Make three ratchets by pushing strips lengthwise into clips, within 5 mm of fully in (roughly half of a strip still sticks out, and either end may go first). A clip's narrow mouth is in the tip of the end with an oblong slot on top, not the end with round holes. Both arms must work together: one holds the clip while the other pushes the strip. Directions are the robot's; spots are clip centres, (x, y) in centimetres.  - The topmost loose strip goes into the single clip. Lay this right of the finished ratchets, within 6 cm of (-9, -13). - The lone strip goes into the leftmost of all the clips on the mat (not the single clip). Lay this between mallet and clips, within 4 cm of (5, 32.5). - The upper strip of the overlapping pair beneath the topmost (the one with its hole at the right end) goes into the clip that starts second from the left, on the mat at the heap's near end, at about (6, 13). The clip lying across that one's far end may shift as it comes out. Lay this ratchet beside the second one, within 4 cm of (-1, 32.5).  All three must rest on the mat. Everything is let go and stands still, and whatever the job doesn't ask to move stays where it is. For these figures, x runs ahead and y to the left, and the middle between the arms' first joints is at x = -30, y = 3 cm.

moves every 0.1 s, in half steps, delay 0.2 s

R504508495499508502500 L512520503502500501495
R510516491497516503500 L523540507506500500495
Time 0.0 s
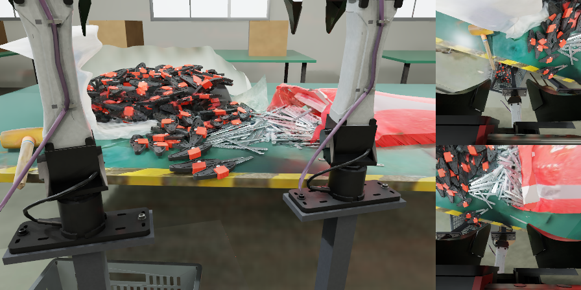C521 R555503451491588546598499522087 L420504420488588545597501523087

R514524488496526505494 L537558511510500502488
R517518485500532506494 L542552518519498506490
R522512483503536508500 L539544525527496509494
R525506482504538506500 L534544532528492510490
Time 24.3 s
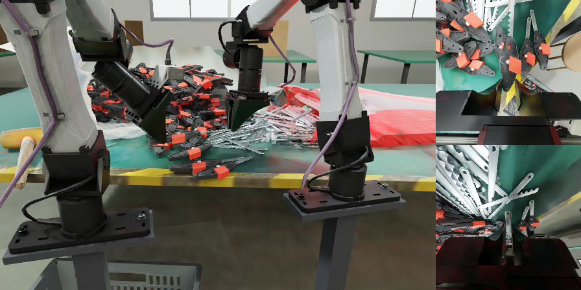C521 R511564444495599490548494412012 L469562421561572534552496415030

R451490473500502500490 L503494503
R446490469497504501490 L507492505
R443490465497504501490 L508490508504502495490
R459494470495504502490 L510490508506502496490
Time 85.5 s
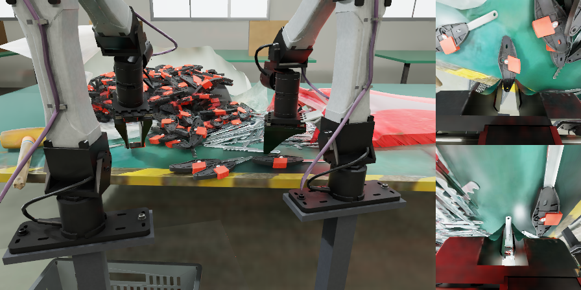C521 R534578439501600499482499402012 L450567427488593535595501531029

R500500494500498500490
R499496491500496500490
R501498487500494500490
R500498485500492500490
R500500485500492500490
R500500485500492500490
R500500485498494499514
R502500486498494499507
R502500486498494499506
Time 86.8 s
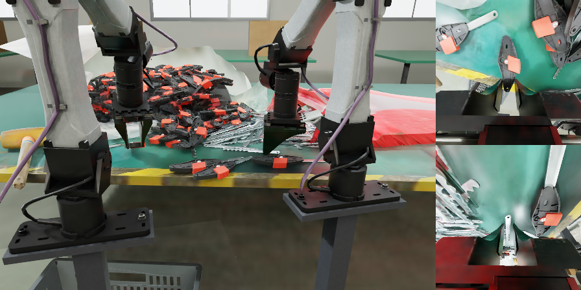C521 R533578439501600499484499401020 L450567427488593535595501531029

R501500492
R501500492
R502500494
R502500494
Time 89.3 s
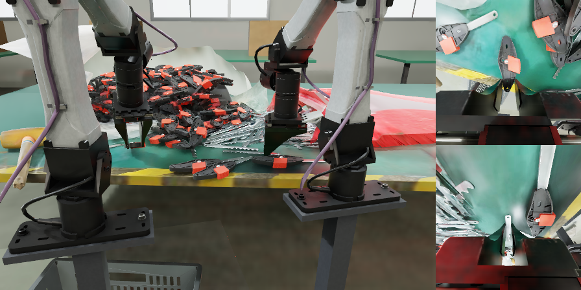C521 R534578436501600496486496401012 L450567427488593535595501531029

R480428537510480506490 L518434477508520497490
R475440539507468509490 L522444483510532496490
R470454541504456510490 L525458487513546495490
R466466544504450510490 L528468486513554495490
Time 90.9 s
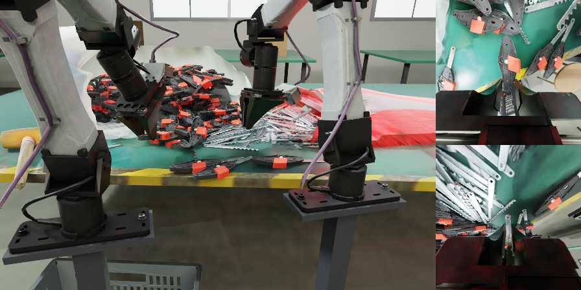C521 R521563446495599490547493412012 L461560420530584544588493454029

R490498520 L530484506528564490490
R489498521 L531488504525564491490
R490498520 L532492502522560490490
R492500514 L530492500519558491490
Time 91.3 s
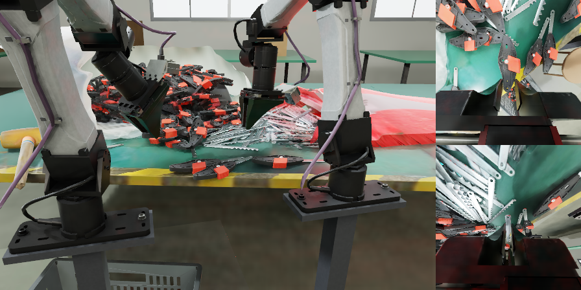C521 R521563446495599490547493412012 L464559421545579542572496431029

R496500509 L524494499513544490490
R497500507 L519494497506530492490
R497500507 L514492497503520493490
R498500506 L510486498501514492490
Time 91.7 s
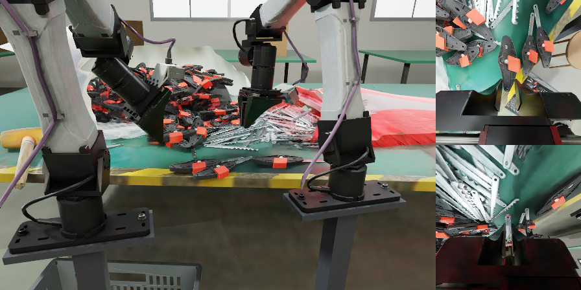C521 R520563447494599490547494412012 L467561421558574534551500414029

R498500506 L509482499501510492490
R500500506 L507480499500506494490
R500500506 L507478499500504494490
R500500504 L507478499500504494490
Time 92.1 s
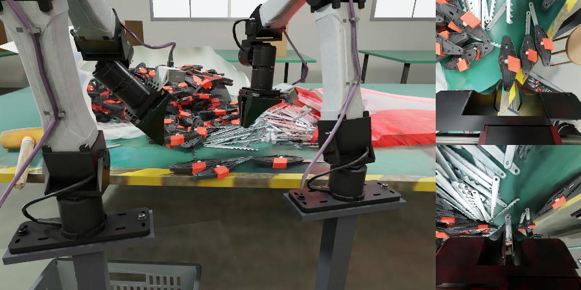C521 R519563447493599490547494412012 L468562421560574531546500411029

R500500504 L507478499500504494490
R500500504 L506482500502504494490
L503488497
L502494496
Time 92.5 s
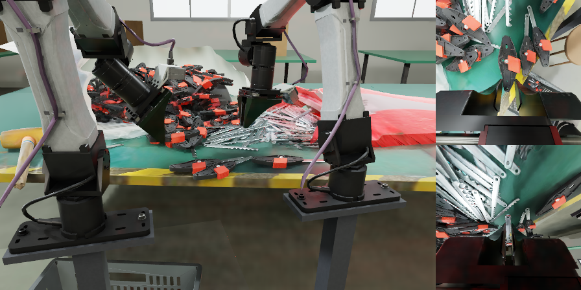C521 R519563447493599490547494412012 L468561422561573531545500411029

L501494498
L500494500
L501496503
L500496504
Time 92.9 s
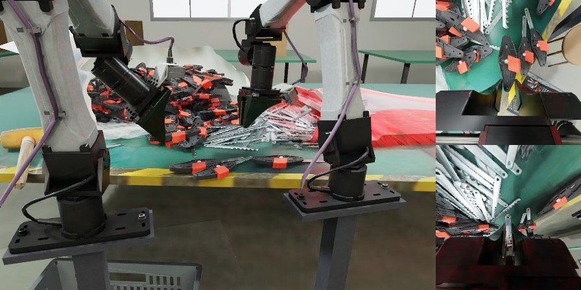C521 R519563448493599491547495412012 L469560421563572529544498410029

L499496502
L499496502
L499498502
L499500502
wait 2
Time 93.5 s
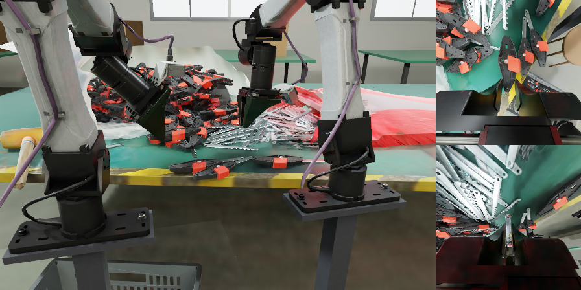C521 R519563448493599491547495412012 L469560421563572530544499410029

R497502497
R492504494
R490506494
R487506490498500499490
R486506487
R487506486
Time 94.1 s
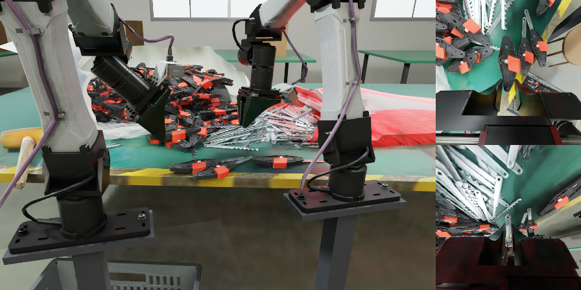C521 R519563448493599491546496411012 L469560421563572530544499410029

R487506486
R487506486496498498490
R488506486
R494506489
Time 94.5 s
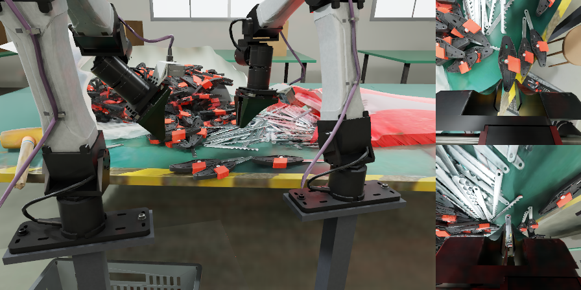C521 R517563448493599491546496411012 L469560421563572530544499410029

R496506490 L500504500497498501490
R498506490 L500508500
R498506490 L501510498496498500490
R496506490 L499512497494500500490
R496506490 L499514497493500501490
R496506490496496498490 L499518497491500501490
R492506488 L501514498494498500490
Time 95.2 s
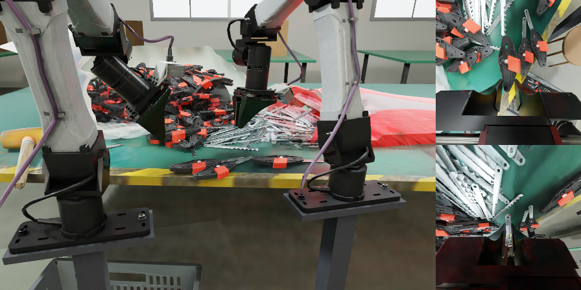C521 R516563447493599491546495411012 L469560421563572530544499410029

R488508486496496500490 L500512500
R490504487 L500510500
R492504488 L502508501
R494502489 L504508502
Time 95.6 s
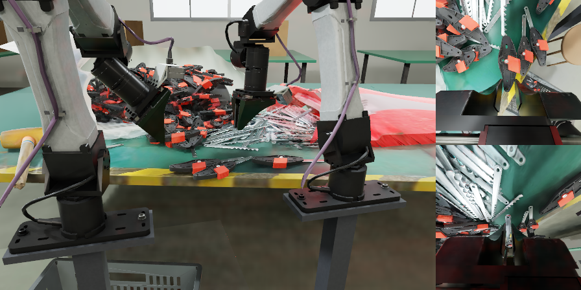C521 R515564447495599491547494412012 L469561420562573529544497410029

R494502489 L504508502
R494502489 L504508502
R494502489 L503506503
R494500489 L503504503
R495500491 L503502503
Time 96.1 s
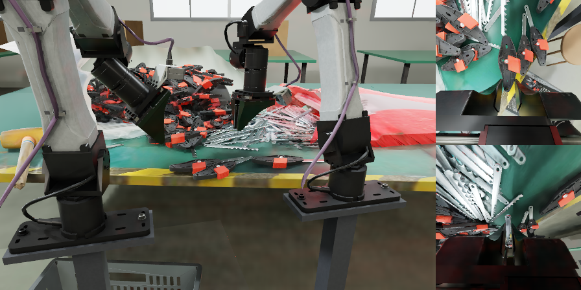C521 R515565447495599491547494412012 L468561420562573528545496411029

R495498491 L502500505
R495498491 L500500504
R495498491 L500500504
R495498491
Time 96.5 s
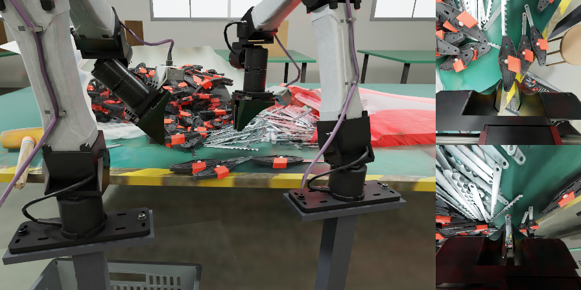C521 R515565446496599491547494412012 L468562420562573528545495411029

R495498491
R495498491
R495498491 L500498504
R496496494 L500498504
R496496494 L500498504
R496496494 L501498503
R507494499 L501498503
R517490505 L500498504
R528486512 L501498503
R537482515501500503490
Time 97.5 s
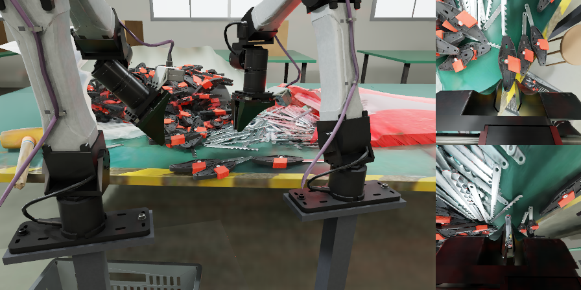C521 R515565446495599490547494412012 L468562420562573528545495411029

R533484514
R537482515506498496490 L495494496499500502490
R541482517510500491490 L496486494502500501490
R547484526515502489490 L496480494504502502490
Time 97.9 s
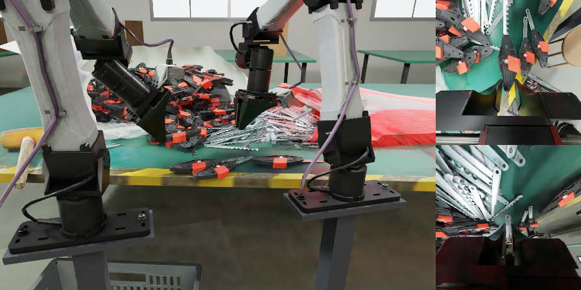C521 R516564446489599488547494412012 L469561422563571530545498411029

R545490528518504484490 L497484492
R542494529517506481490 L498486490500502500490
R539498525515506480490 L498488490
R536502524515506480490 L498490490498502499490
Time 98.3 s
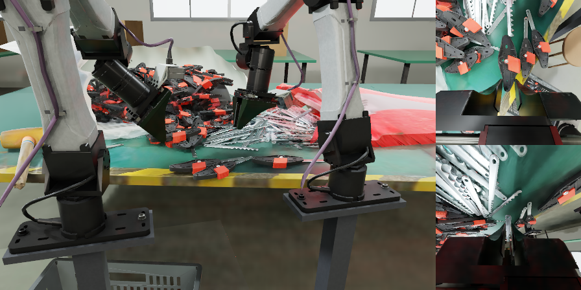C521 R515563445485598485550494414012 L469561422563571530545498411029

R535502525514508478490 L498492490
R537504526514506478490 L498492490
R539502527516508478490 L498492490
R541502530516508478490 L498492490
R541502530516508478490 L498492490
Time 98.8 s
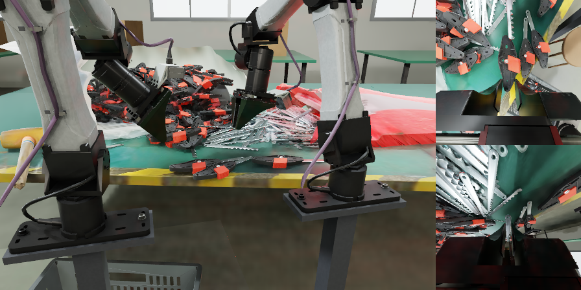C521 R514563444485598484551494414012 L469561422564571530545498410029

R541502530516508478490 L498492490
R542502529516508478490 L498492490
R539502527515506480490 L499492493
R535502525514504482490 L500492496
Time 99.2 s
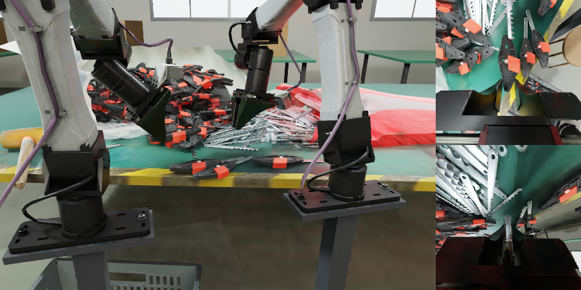C521 R514563444486598485550494413012 L469561422564571530544498410029

R530502521513502484490 L499494497
R525502517510502487490 L501496498
R516504513506500490490
R511504511505500493490
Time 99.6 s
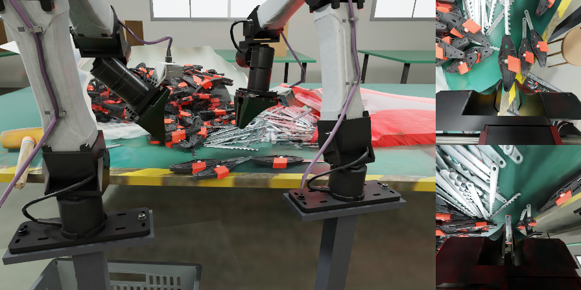C521 R517563446490599488548494412012 L469560421564571530544498410029

R505502509
R500502506
R498500506
R496500505
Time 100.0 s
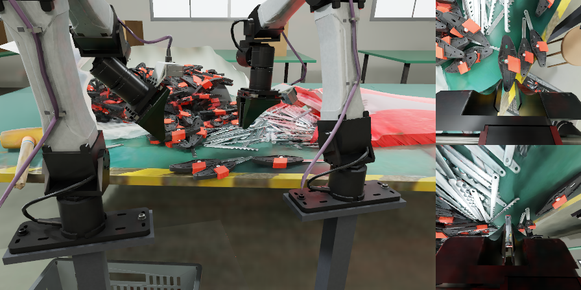C521 R519563447494599490547494412012 L469560421564571529544498410029

R496500505
R496500505
R497500503
R497500503
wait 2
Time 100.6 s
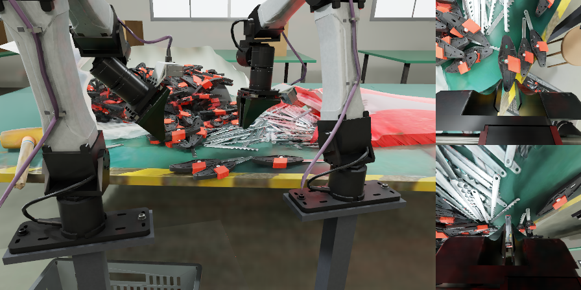C521 R519563447494599491547495412012 L469560421564571529544498410029

hold
L500502500
L500502500497500501490
L498504499
L498506499
L499508497
L499510497
L499510497
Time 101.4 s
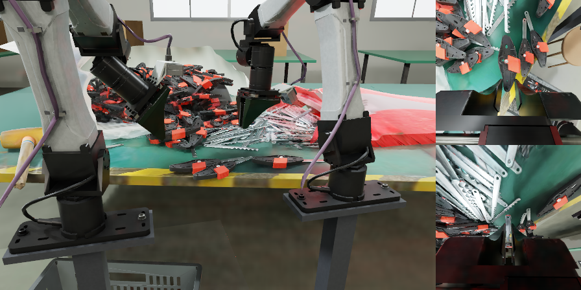C521 R519563447494599491547495412012 L469559422564571530544498410029

L499510497
L499510497
L499508497
L497508497
L499508497
L499506497
L499504497
L498502499
L498502499
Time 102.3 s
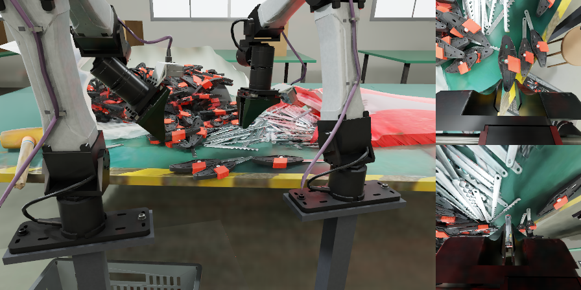C521 R519563448494599491547495412012 L469560422564571529544497410029

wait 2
R494502498498504499490
R491502496
R487502495
R486502492
R484502491
R480502490
R482502490
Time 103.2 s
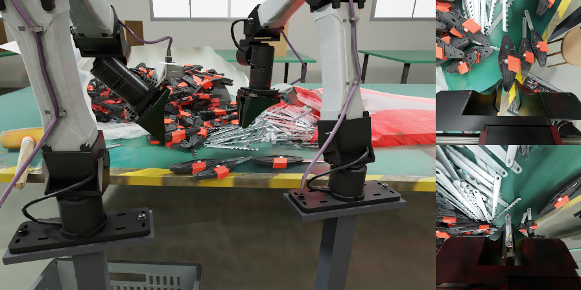C521 R518563448494599492546495411012 L469560422564571529544497410029

R486502492
R490502494 L499504497
R490502494 L501506498496500498490
R492502494 L502508496
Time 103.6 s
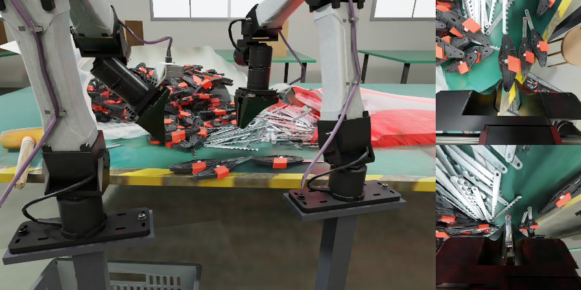C521 R517563447494599491545495411012 L469560422564571529544497410029

R495502496 L502510496496500500490
R497502497 L502508496496500500490
R497502497 L502510496
R494504493498498499490 L499508497
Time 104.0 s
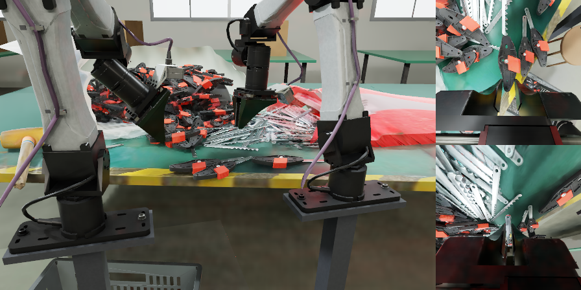C521 R516563447495599491545495411012 L469561421564572528544496410029

R492508492 L499506497
R494508493 L501504498
R498506495 L501504498
R501506498
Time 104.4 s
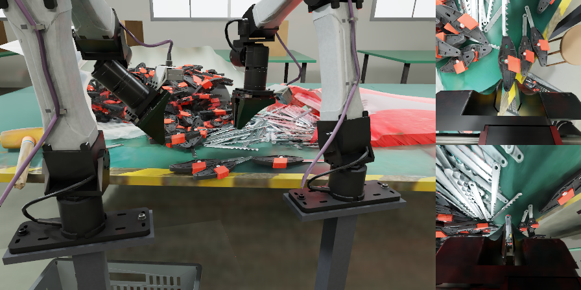C521 R515563446495599491546494411012 L469562421563572527544495410029

R501506498
R502506496
R502506496
R502504496 L502504496
R502504494 L500502496
R502504494 L500502496
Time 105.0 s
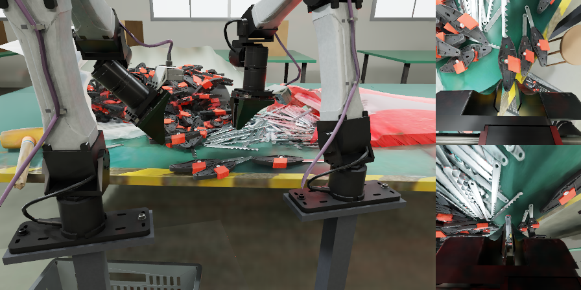C521 R515564446495599491546495411012 L469562421563572527544495410029

R502504494
R502504494
R502502496
hold
hold
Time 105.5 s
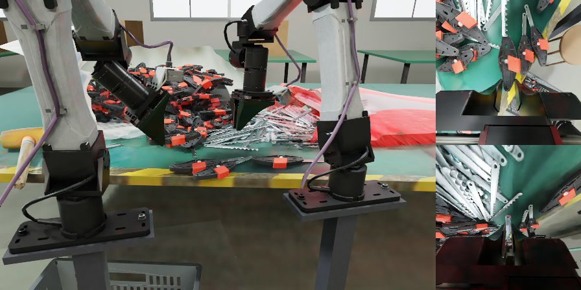C521 R515564446495599491546494411012 L469563421563573527544494411029

hold
R511498505
R521494511
R532490516
R539486521
R537482520504496502490 L501488503504500500490
R530478517506494502490 L500478504507500499490
R521476513506494502490 L500472506511500500490
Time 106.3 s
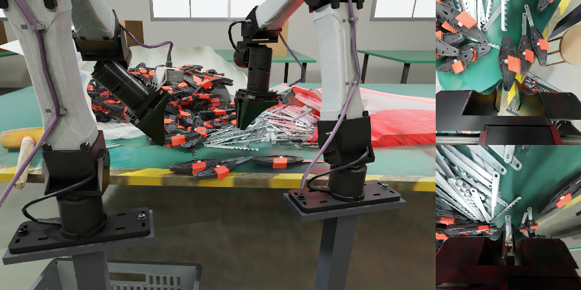C521 R517564447495599491545494411012 L469563421563573527544494411029

R515476511506494502490 L500470506511500500490
R508480508504496502490 L502476505509500499490
R500482504 L500484504
R495486502 L501490503
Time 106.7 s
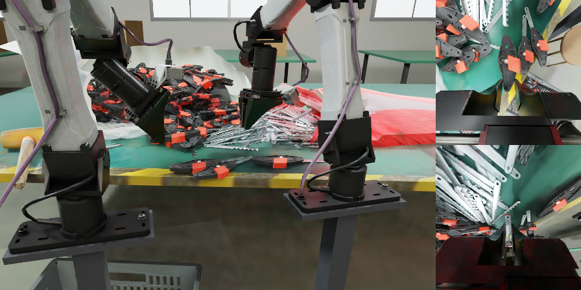C521 R520564448494599491546495411012 L469561421563572528544496410029

R492488499500498500490 L501492503502500501490
R494490500 L501492503
R494490500 L500492504
R495490502 L498492504
R497490503 L498492504
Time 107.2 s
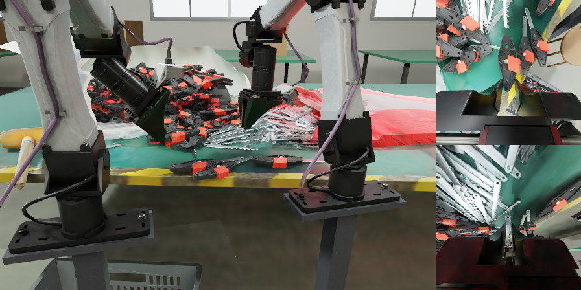C521 R520564448494599491547495412012 L469561421563572529545496411029

R497490503 L498492504
R498490504 L498492504
R498490504 L500492504
R498490504 L500492504
R499492502 L500492504
R502496496 L500492504
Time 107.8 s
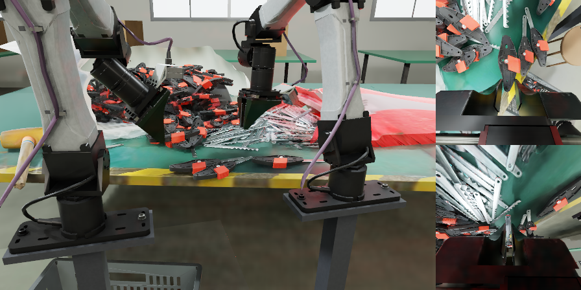C521 R520564448494599491547495412012 L468561421563572529545496411029

R502498494 L500492504
R503500493 L501496503
R502500496
hold
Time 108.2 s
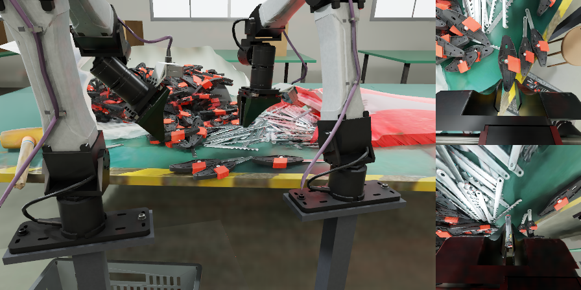C521 R519563449494600492547496412012 L468560421563572529545497411029

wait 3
R496500498
R493500497
R489500495
R487500495
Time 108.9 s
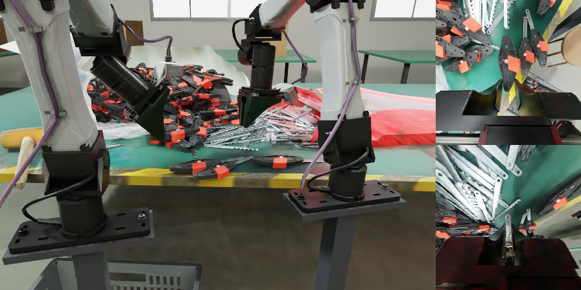C521 R519563448494599491547495412012 L468560422563572530545497411029

R491500496
R494500498
hold
hold
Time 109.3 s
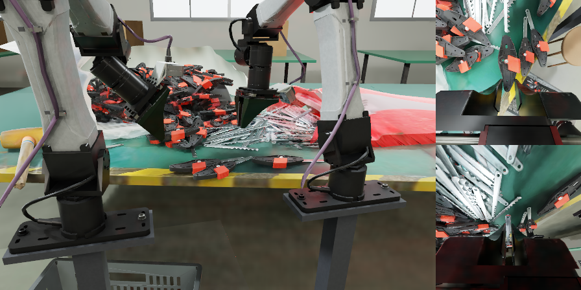C521 R518563447495599491547495412012 L468560422563572530545497411029

hold
R496502498500502500490
R493502497
R491502496
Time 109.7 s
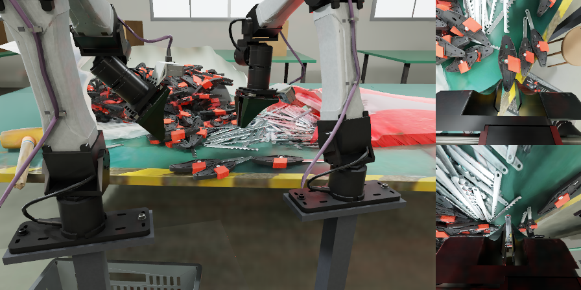C521 R518563447495599491546495412012 L468560422563572529545497411029

R491502496
R491502496
R491502496
R494502498
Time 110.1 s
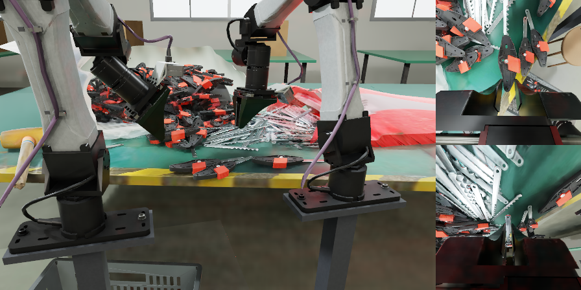C521 R516563447495599491546494411012 L468560422563572529545497411029

R494502498
R494502498 L501504498
R494502498500498500490 L502506496496502498490
R495502496 L502508496
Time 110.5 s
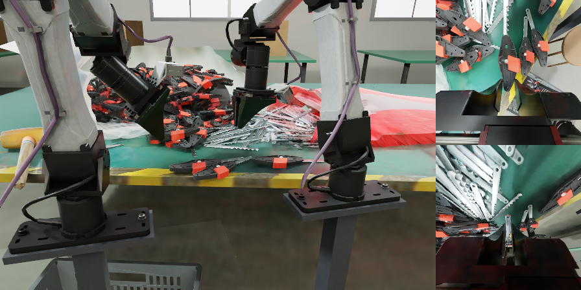C521 R516563447495599491546494411012 L468560422563572530545498411029

R495502496 L502510496494502498490
R495502496 L501512498494502498490
R495502496 L501516498493502497490
R492504494497498501490 L503516499493502497490
R488506493 L503514499494502498490
R490506494 L503510499
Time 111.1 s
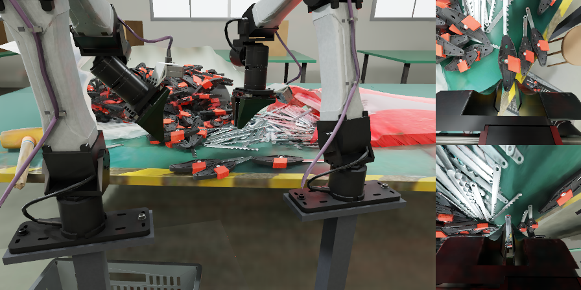C521 R515563446496600491546494412012 L468560421562573529545497411029

R496504498 L503510499
L503510499
R502504501 L503510499
L503508499
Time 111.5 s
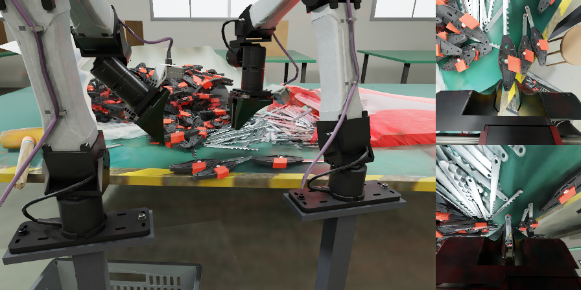C521 R514564445496599490547493412012 L468561421562573528545496411029

L502506501
L502504501
hold
hold
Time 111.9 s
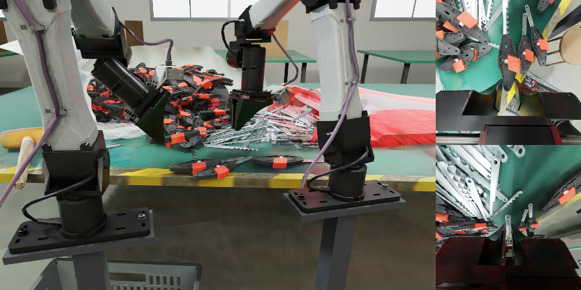C521 R514564445496599490547493412012 L468562421563573527545494411029

hold
hold
R492500499499500502490
R483500495498498504490
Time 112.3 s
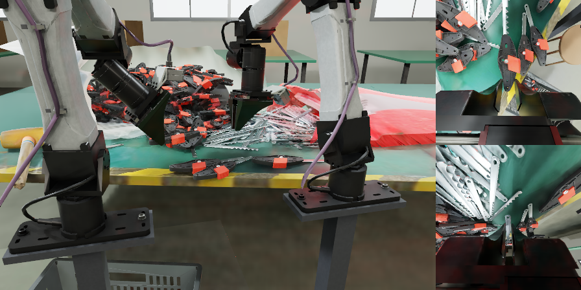C521 R514564445496599490547493412012 L468562421563573526544494411029

R474496489
R465492485500498500490
R452490480
R445488475501498498490
R442486473501498498490 L504496506
R443484476503500497490 L504496506
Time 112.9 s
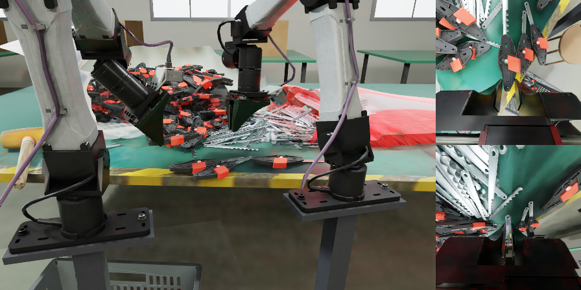C521 R511564443497599490547492412012 L468563420563574525545493411029

R462486486 L501496507
R473490491502502494490 L500498506
R479490493503502493490 L498500506
R477490493504502491490 L497500503
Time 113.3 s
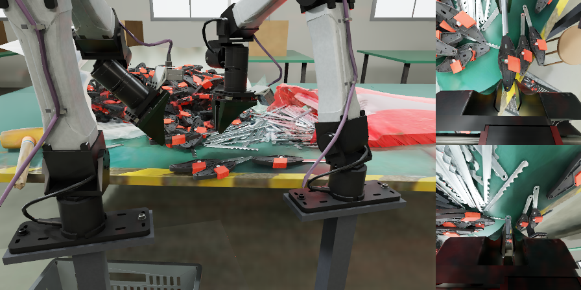C521 R503563439497599490549493413012 L469562420564572525544492411028

R484492496504502491490
R491494496502502490490
R493496497502500490490
R493496497502500490490
